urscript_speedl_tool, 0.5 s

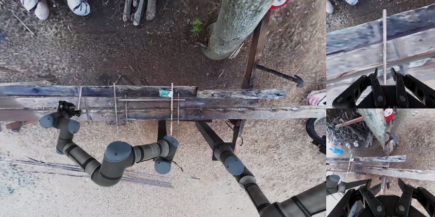R 828 747 -326, -38 87 31, 93 36 12, 87. L -648 1127 -253, 0 100 0, 97 0 -25, 48. Camera 1147, 1 98 -21, 100 -1 0

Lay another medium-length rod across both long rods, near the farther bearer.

speedl(in_tool([0.000, 0.000, 0.000, 0.00, 0.00, 0.00]), a=5) # right
rq_move(0) # right
speedl(in_tool([0.000, 0.000, 0.003, 0.00, 0.00, 0.00]), a=5) # left
rq_move(234) # left
